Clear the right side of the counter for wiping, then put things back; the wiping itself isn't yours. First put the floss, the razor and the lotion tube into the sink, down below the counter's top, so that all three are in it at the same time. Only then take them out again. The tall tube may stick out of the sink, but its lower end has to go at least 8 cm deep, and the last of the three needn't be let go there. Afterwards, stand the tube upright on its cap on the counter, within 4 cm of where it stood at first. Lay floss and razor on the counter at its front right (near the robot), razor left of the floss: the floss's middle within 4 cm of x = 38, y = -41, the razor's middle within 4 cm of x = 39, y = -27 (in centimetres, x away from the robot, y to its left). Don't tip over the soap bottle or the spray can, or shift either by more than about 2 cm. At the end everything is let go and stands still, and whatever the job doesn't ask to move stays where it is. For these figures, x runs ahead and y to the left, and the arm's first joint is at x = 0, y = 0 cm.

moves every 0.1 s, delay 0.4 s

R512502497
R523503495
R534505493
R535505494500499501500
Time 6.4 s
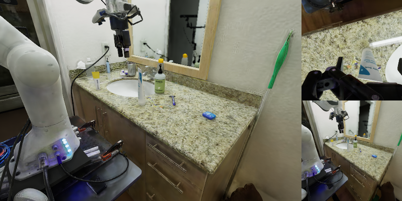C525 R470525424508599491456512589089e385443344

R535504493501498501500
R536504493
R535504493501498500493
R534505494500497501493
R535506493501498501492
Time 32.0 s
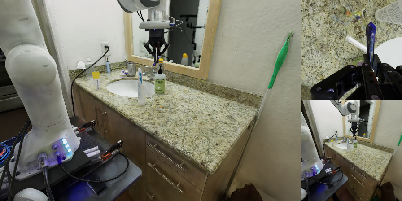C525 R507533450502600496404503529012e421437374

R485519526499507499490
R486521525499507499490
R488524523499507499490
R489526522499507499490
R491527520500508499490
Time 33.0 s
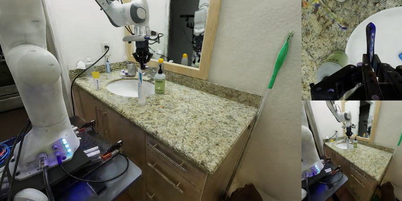C525 R490550473503600492416507553012e427440386

R495531516499507499490
R495531516500507498490
R495531516500507498490
R495532516499507498490
R496532515499507499490
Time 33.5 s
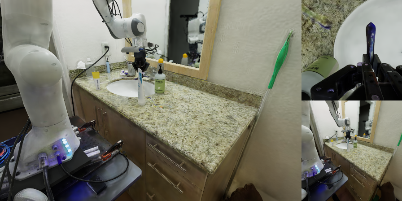C525 R486565482503599489424509564012e434445395

R496532515499507499490
R495531515500506499490
R495532515499505498490
R495533514500505498490
R496533514500504499490
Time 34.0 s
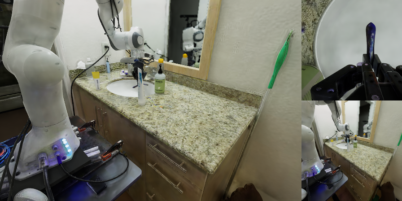C525 R483582489504599487433512573012e439453405

R496533513500503499490
R497533512499503499490
R497531510
R499526507
R500520505
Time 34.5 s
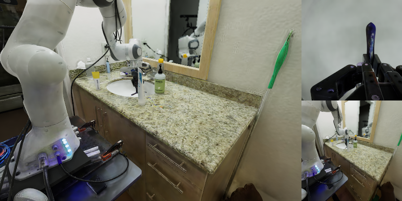C525 R480599496504599486440514579012e443462415

R500511504
R500510503
R501510501
R501513500
R500511501
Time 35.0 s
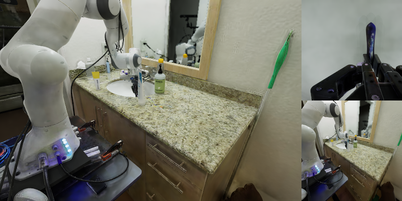C525 R479612499505599485442515580012e445471422

R500508501
R501507501
R501508501
R501508501
R500505501500500500522
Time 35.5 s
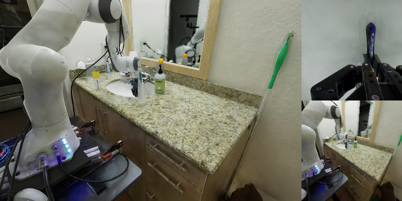C525 R478617499505599485442515580012e446474424

R501502501500500500522
R501500501501500500522
R500500501500500500513
hold
hold
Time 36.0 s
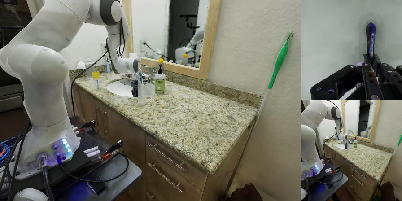C525 R478619499505599485442515580016e446476425

hold
hold
hold
hold
hold
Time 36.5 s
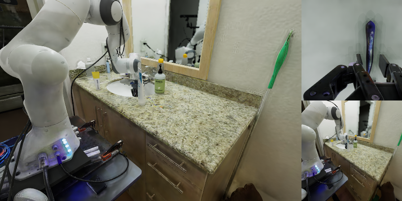C525 R478619500505599485442515580034e446475425

hold
R500487501
R499473503
R499453497500499500500
R498444491500497501500
R500443482501492502500
R501445479501488503500
R501449476501484503500
R501451477501481503500
R501453476501481503508
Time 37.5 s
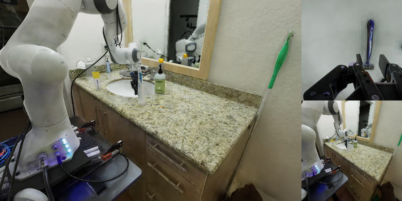C525 R479600499505599486439514578034e442465418

R501453476501481503508
R501453475501481503513
R501453476502481503506
R502455474502481503511
R502455474502481502505
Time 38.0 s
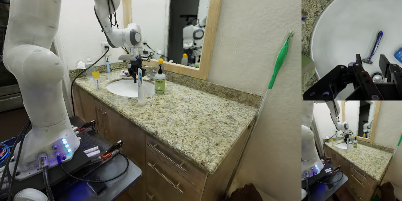C525 R480574488504599490417509555039e436449401

R502456473501481502507
R502456473501481502500
R503457470501481502500
R503458468502481502500
R503463467502482502500
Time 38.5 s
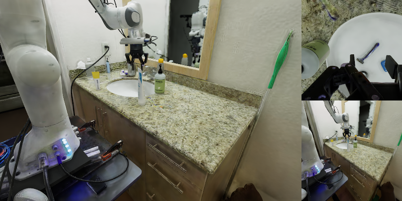C525 R482550476503600494402504522054e424440384

R504467467502483501500
R504476467501485501500
R503481467501488501500
R504490466501490500500
R505495465501492500500
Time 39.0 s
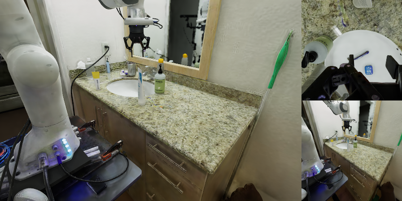C525 R484528462501600498401501487056e411436370

R502500477500496500500
R502505481500498500500
R502509482499497500500
R504510477
R503504486
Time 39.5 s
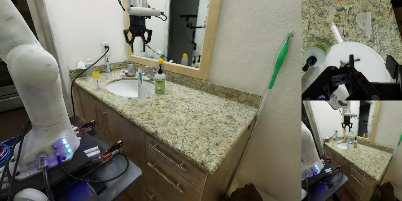C525 R486520444500600501405500468056e403436360

R501506492
R501509493
R502511492
R502508493
R501506494500499499500
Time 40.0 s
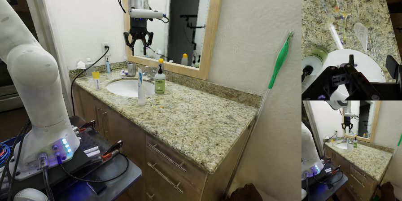C525 R487523438499600501406500465056e400437357

R501507494
R501507493
R501507494
R501504496
R500501497
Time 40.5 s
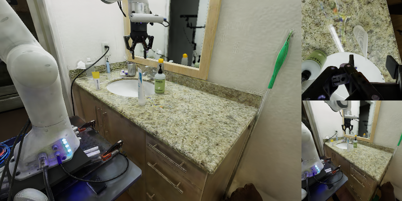C525 R487527436499600501407500464056e400437357

R500500497
R500500497
R500501497
R500500498
hold
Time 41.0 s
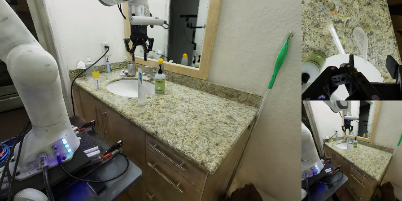C525 R487529435500600501407500464056e400437356

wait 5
R501511500
R501521499
R503531500500499500500
R503531501
R502528501
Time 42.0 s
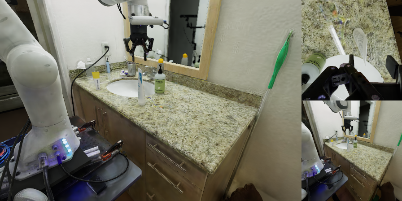C525 R487529434500600501407500464056e400437356

R501526501
R501521501
R502518501
R502512501
R501509501
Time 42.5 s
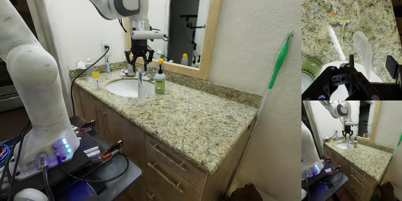C525 R487545434500600500407500464056e403436359

R501504501500499499460
R501502501500499500460
R500500501500500500460
R500500501501500500460
R500500501501500500466
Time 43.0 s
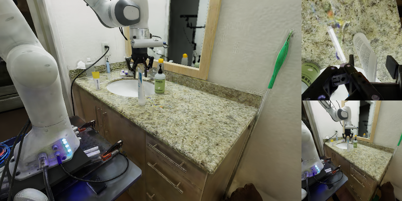C525 R488550434500600500407500464055e406436361

R500500501500500500476
R499500500500500501485
R500500500500500501485
R500500500500500500485
hold
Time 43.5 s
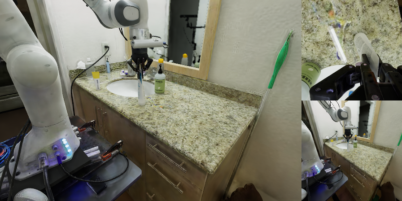C525 R488550434501600501407501463014e406436361

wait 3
R501495500
R501489500
R500478500
R499471499
R499480499
R499494499
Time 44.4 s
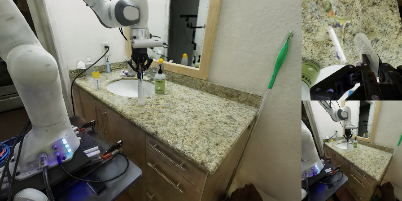C525 R488550434501600501407501463014e405436361

R499503499
hold
hold
hold
hold
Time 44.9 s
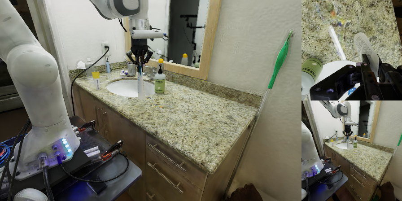C525 R488542434500600500407501463014e403436358

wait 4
R499489505
R498477510
R497473520
R495479526
R496490532
R497495533
R496501534
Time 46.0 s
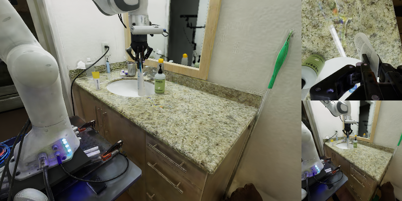C525 R488536437501600501407501463014e403436359

R495507534
R496512533
R498515532
R498517530
R497519530
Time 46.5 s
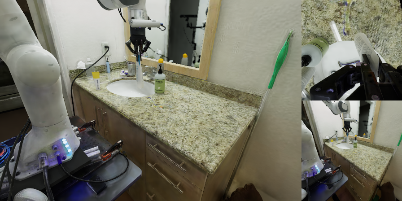C525 R485532452501600500407501463014e408436365

R498521528
R498522527
R498524525
R498525524
R499526523
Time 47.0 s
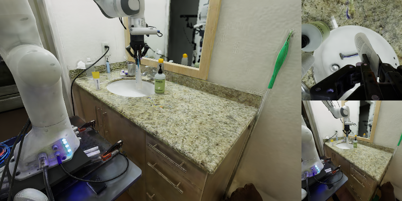C525 R483540467500600500407500463014e416437375

R499527522
R498528521
R498529520
R500517512
R500516509
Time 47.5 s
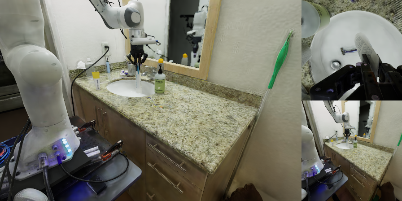C525 R482553479500600500407500463014e425440385

R500515508
R499521510
R500514508
R501508504
R500508502
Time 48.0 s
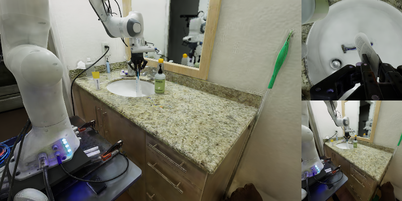C525 R481563486500600500407500463014e430443392

R499512502
R500512503
R500508503
R500507502
R500508502
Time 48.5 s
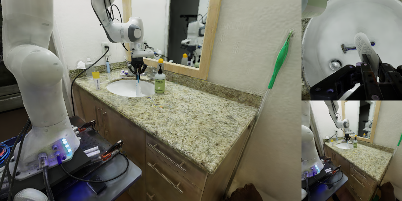C525 R481570488500600500407500463014e433445396

R500508502
R500506502
R500503502
hold
hold
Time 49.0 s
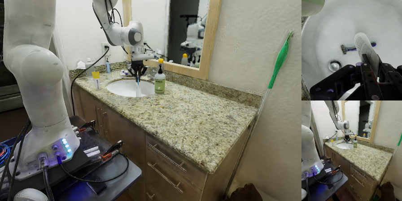C525 R481574489500600500407500463014e435447398

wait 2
R501488498
R501475496
R501458485
R500452477
R502454467
R503458463
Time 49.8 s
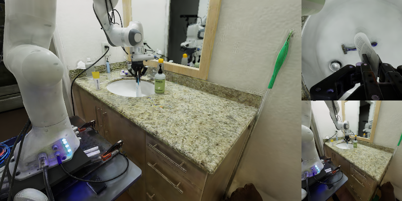C525 R482570489501600500407501463014e433445395

R503467464
R502472466
R501480469
R502483469
R503487469
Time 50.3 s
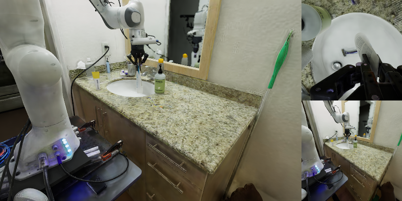C525 R483549475501600500407501463014e423439382

R503489468
R503494466
R503497466
R503503466
R502506467
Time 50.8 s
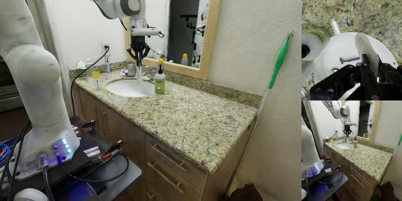C525 R485539459501600500407501463014e413436371

R501506480
R501508485
R502511486
R503513481
R502507489
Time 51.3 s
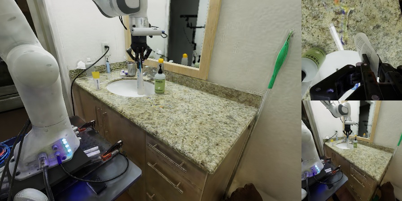C525 R487540443500600500407500463014e406436363

R499506495
R499508497
R500511496
R502509497
R501508497
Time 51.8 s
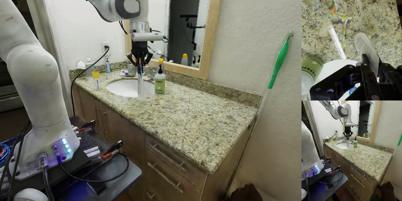C525 R488544436500600500407501463014e405436360

R501507496
R501507496
R501506497
R500504499
hold
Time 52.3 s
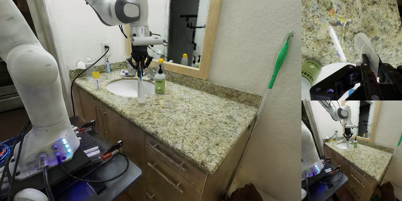C525 R488549435500600500407501463014e406436361

R500500500501499501522
R500500500501499501522
R500500500500500501522
R500500500500500500521
R499500500500500500512
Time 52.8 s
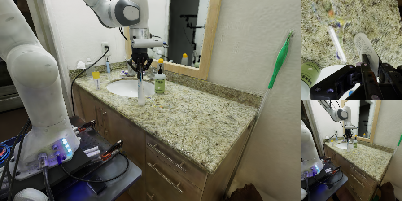C525 R488550434500600500407501463014e406436361

hold
hold
hold
R500488500
R500475499
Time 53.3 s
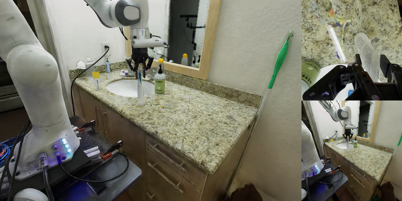C525 R488550434500600501407500463036e405436360

R499457500
R498450501
R497458512
R495470521499501501500
R494485531499504501500
R494490533499505500500
